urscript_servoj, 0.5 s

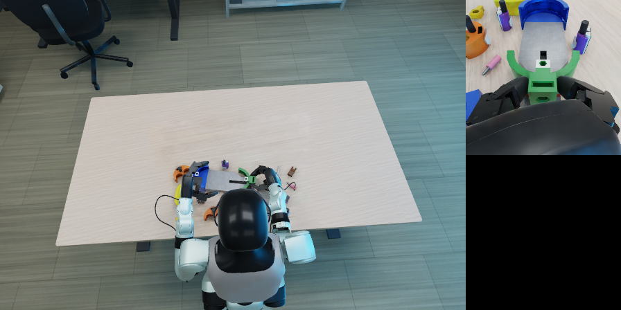R joints -24 4 -8 11 -42 17 13, 325 -55 62, 14 85 -51, 99 -16 0, 31, tips -12 62 127, -11 101 125, -47 42 56. L joints -6 16 8 -34 -2 20 -6, 276 103 224, 29 -96 -5, 88 25 40, 94, tips 19 25 124, 20 135 130, 46 40 54. Camera -112 27 1105, 47 -1 -88, -5 -100 -2
servoj([-0.4175, 0.0757, -0.1353, 0.1940, -0.7272, 0.2944, 0.2185]) # right
rq_move(173) # right
set_thumb([-0.012, 0.062, 0.127]) # right
set_index([-0.011, 0.101, 0.125]) # right
set_middle([-0.047, 0.042, 0.056]) # right
servoj([-0.1083, 0.2788, 0.1404, -0.6017, -0.0358, 0.3551, -0.1068]) # left
rq_move(0) # left
set_thumb([0.019, 0.025, 0.124]) # left
set_index([0.020, 0.135, 0.130]) # left
set_middle([0.046, 0.040, 0.054]) # left

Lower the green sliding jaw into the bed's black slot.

servoj([-0.4351, 0.0958, -0.1161, 0.2072, -0.7343, 0.3080, 0.1972]) # right
rq_move(255) # right
set_middle([-0.047, 0.042, 0.055]) # right
